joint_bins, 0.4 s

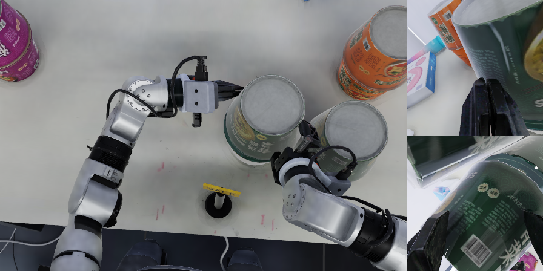R joints -61 -75 43 -44 -97 -74 35, 300 -148 184, 75 5 -66, -61 44 -66, 68. L joints -60 14 -19 46 0 -16 -60, 382 -54 180, 23 -93 -27, -89 -9 -44, 0. Camera 73 -21 993, 26 2 -96, 9 -100 0

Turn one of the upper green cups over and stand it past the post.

105 125 113 134 146 128 93 215 138 151 139 96 111 132 104 0
